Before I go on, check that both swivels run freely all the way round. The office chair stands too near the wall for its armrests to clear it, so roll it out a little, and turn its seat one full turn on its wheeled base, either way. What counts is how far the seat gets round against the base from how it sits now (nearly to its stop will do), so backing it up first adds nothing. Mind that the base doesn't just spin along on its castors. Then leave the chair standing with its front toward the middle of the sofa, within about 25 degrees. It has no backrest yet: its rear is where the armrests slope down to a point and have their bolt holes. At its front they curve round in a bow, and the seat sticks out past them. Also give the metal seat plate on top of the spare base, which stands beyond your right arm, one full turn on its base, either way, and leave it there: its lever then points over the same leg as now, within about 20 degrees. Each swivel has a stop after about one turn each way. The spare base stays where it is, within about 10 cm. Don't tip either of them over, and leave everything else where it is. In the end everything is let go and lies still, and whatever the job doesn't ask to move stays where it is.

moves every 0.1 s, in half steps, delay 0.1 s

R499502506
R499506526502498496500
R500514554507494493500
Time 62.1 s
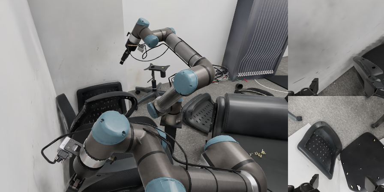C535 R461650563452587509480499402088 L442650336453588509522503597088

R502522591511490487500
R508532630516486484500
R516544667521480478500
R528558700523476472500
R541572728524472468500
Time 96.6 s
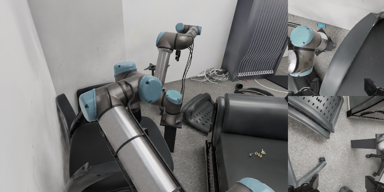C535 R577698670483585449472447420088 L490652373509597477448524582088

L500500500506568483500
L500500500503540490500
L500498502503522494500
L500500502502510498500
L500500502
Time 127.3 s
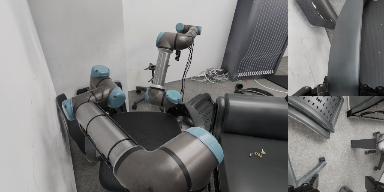C535 R577698670483585449472447420088 L434673422475597498597525508051

L502502446500478500490
L504502446500478500490
L506502446500476500490
L506502444498476500490
L508502445498476500490
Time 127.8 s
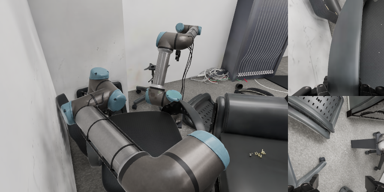C535 R577698670483585449472447420088 L435673415476597496595525519051

L508502447498476500490
L510502447498478500490
L510502447498478500490
L512502447500478500490
L514502447500476500490
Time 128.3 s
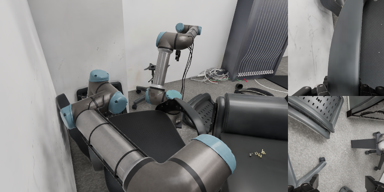C535 R577698670483585449472447420088 L436673408477597493592525530051

L514502447500476500490
L514502449498476500490
L516502449498476500490
L518502450498478500490
L520502450498478500490
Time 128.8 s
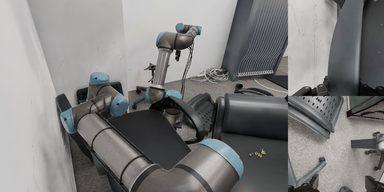C535 R577698670483585449472447420088 L438673401478597490588525541051

L520502448500478500490
L522502448500476500490
L522504450500478500490
L523504452498476500490
L523504452498476500490
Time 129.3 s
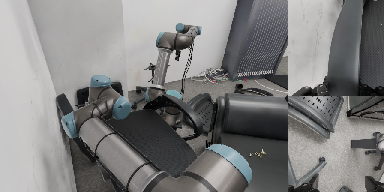C535 R577698670483585449472447420088 L441673394479597488583524551051

L525504453498476500490
L525502453498476500490
L527502453498476500490
L527502455498478500490
L529504455498478500490
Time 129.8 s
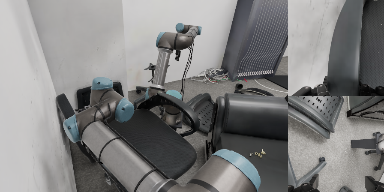C535 R577698670483585449472447420088 L445673388481597485576525560051

L529504455500478500490
L531504455500478500490
L533504455498476500490
L533504457498476500490
L533504459498478498490
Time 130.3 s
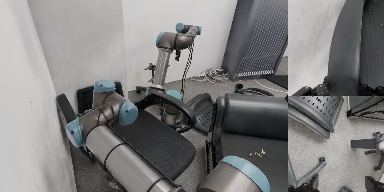C535 R577698670483585449472447420088 L449673382482597483568525569051

L535504460498478498490
L535504460498478500490
L538504462498476500490
L538504462498476500490
L540504462498476500490
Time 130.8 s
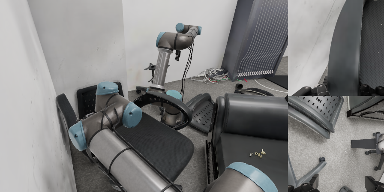C535 R577698670483585449472447420088 L454672376484597481560525576051

L538504464500478500490
L540504464500478500490
L540504466500478498490
L542504466498478498490
L544504469498476498490
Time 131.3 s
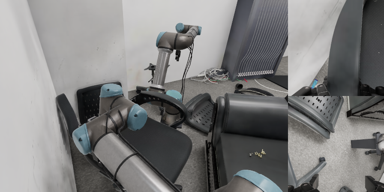C535 R577698670483585449472447420088 L460672372487597480551524583051

L544504469498476498490
L544504471498478500490
L544504471498478500490
L545504473498478500490
L545504473498478500490
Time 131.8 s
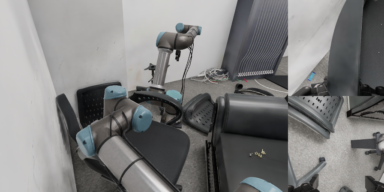C535 R577698670483585449472447420088 L466672368489597478540524588051

L547504473498476500490
L547504473498476500490
L547504475498478500490
L547504477500478500490
L547504479500478500490
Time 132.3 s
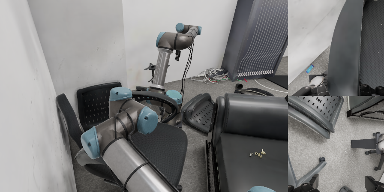C535 R577698670483585449472447420088 L473672364492597477530525592051

L549504479500478498490
L548504481498476498490
L550504481498476498490
L548504481498478498490
L548504483498478500490
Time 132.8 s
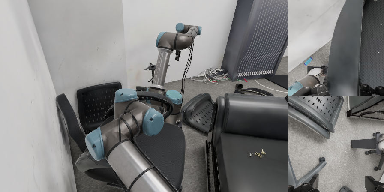C535 R577698670483585449472447420088 L480672362495597476519524595051

L550504485498478500490
L550504485498478500490
L552504488498478500490
L552504488498476500490
L550504487498478500490
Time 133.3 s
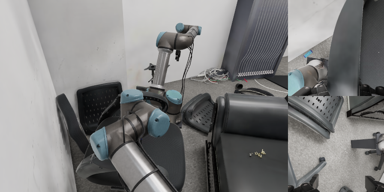C535 R577698670483585449472447420088 L487672361498597476507524597051

L549504489498478500490
L549504491498478500490
L551504494498478498490
L551504494498476498490
L553504494498476498490
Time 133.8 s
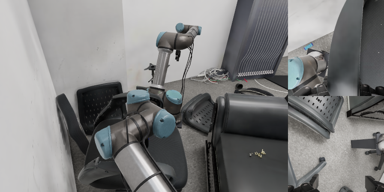C535 R577698670483585449472447420088 L494672360501597476496524597051

L551504496498478498490
L551504498498478500490
L551502498498478500490
L550502500498478500490
L548502499498478500490
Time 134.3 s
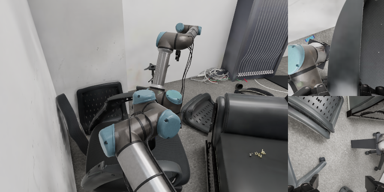C535 R577698670483585449472447420088 L502672360504597476485524596051

L546504501498478500490
L542504501498480500490
L538504500498482500490
L534504502498484500490
L530502503498486500490
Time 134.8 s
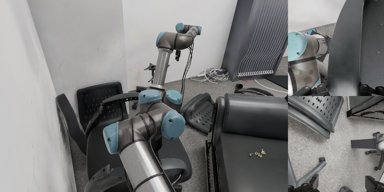C535 R577698670483585449472447420088 L508672361506597477475524594051

L528502503498488500490
L526502503498488500490
L524502503498490500490
L522502502498490500490
L520502502498490500490
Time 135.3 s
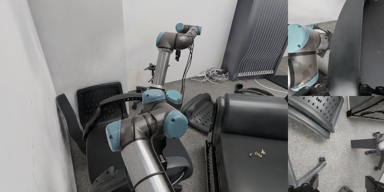C535 R577698670483585449472447420088 L512672362508597477469524592051

L518504502498492500490
L514504502500492500490
L512504499500494500490
L512504499
L510502499498494500490
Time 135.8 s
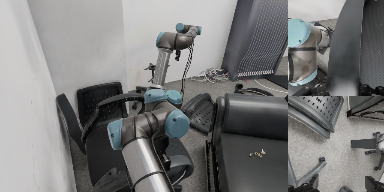C535 R577698670483585449472447420088 L515672362509597477466524591051

L510502499
L510502499
L508502499498496500490
L508502499
L508504499498496500490
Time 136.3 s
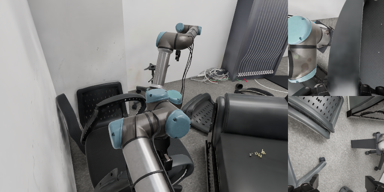C535 R577698670483585449472447420088 L516672362509597477464524590051

L508504499
L508504501500496500490
L508504501500494500490
L508504501
L508502501
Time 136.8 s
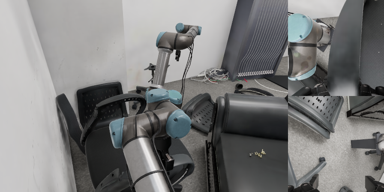C535 R577698670483585449472447420088 L517672363510597478462524589051

L506502499
L504502498
L502502496
L502502498
L500502498
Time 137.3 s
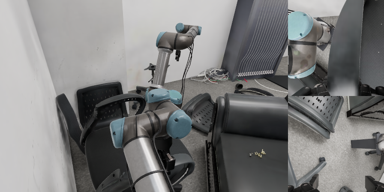C535 R577698670483585449472447420088 L518673363510597478461524589051

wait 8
L489502495498504500490
L477502491498510500490
L465502488498516500490
L457502487500520500490
L453502487500522500490
L455502487500522500490
L453502489500522500490
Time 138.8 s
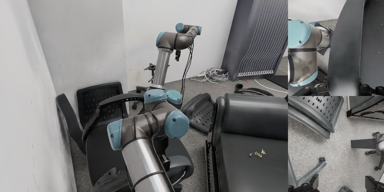C535 R577698670483585449472447420088 L512673361508597477469525592051

L453502491500522500490
L451502491500522500490
L451502493500522500490
L451502493500522500490
L453502493500522500490
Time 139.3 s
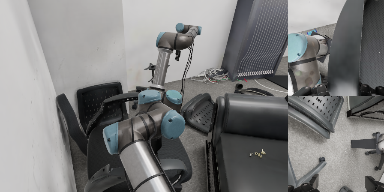C535 R577698670483585449472447420088 L505673360505597476479525595051

L452502495500522500490
L452502497500522500490
L450502498500522500490
L450502498500524500490
L450502500500524500490
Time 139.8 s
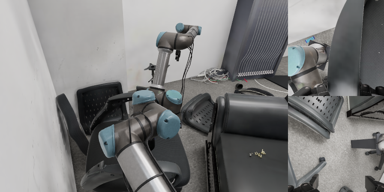C535 R577698670483585449472447420088 L498673359502597476490525596051

L452502501500522500490
L451502503500522498490
L451502505500522498490
L451502505500522498490
L451502507500522500490
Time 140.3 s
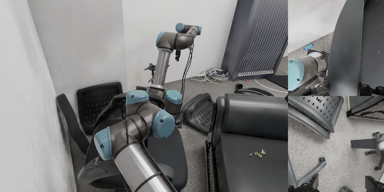C535 R577698670483585449472447420088 L491673360500597476502524597051

L455502507500522500490
L457502505500520500490
L463502506498518500490
L467502506498516500490
L469502507498514500490
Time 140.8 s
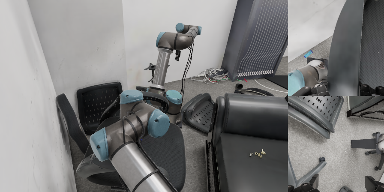C535 R577698670483585449472447420088 L484673361497597476512525596051

L473502507500512500490
L475502507500512500490
L477502508500510500490
L479502506500510500490
L481502506500508500490
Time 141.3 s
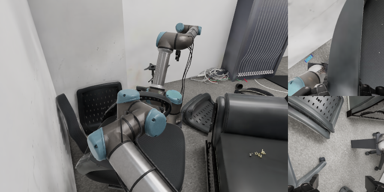C535 R577698670483585449472447420088 L481673361495597476518525595051

L483502506500508500490
L483502506500508498490
L485500504500506498490
L487500505500506498490
L489500505
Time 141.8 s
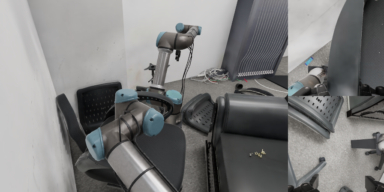C535 R577698670483585449472447420088 L478673362494597476522525594051

L489500505500504500490
L490500503
L490500503500504500490
L490500503
L489500505500506500490
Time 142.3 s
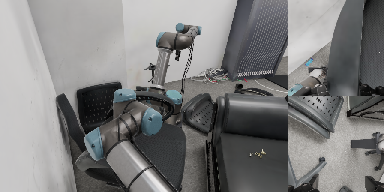C535 R577698670483585449472447420088 L477673362494597476523525594051

L489500505
L489500505
L492500503
L492500503502504500490
L492500503
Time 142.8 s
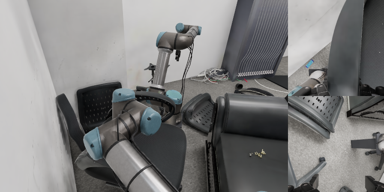C535 R577698670483585449472447420088 L476673363494597476525525593051

L494500503
L494500503
L496500502
hold
hold
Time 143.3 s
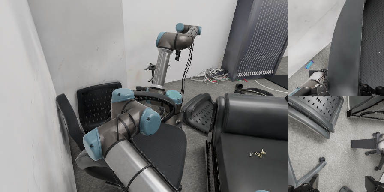C535 R577698670483585449472447420088 L475673363493597476526525593051

hold
L500500502500502500537
L500500502500502500537
L500500502500502500537
L500500502500502500537
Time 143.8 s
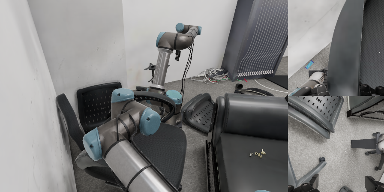C535 R577698670483585449472447420088 L475673363493597476527525593057

L500500502500500500530
L500500500500500500514
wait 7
L500488502
L501476506
L501466508
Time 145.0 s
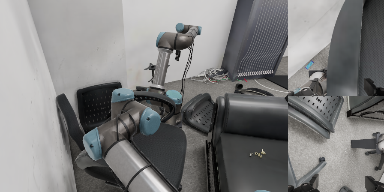C535 R577698670483585449472447420088 L475672363493597476527525593088

L503458512
L503456512
L505454513
L505456513
L505456513
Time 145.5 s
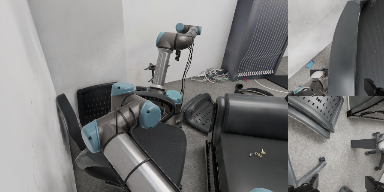C535 R577698670483585449472447420088 L475666365493597476527525593088

L503456512
L503454512
L503452512
L505452513
L505452513
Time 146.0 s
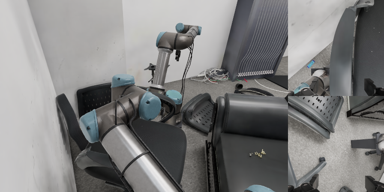C535 R577698670483585449472447420088 L476659366493597476527525593088

L505456513
L503468508
L501478506
L502488504
L500494502
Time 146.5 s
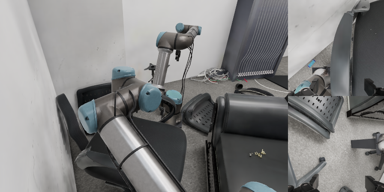C535 R577698670483585449472447420088 L476654368493597476527525593088

hold
hold
hold
hold
hold
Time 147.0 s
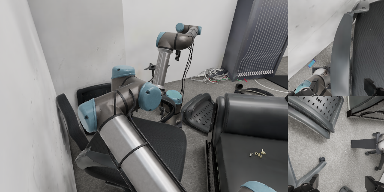C535 R577698670483585449472447420088 L476653368493597476527525593088

hold
hold
hold
hold
hold
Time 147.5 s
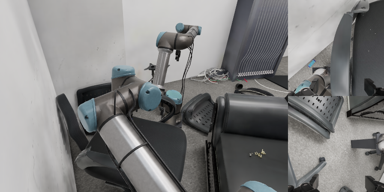C535 R577698670483585449472447420088 L476653368493597476527525593088

hold
hold
hold
hold
hold
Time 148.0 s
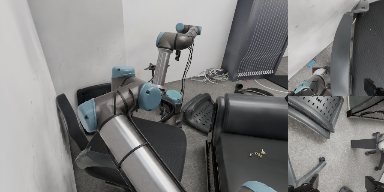C535 R577698670483585449472447420088 L476653368493597476527525593088

done
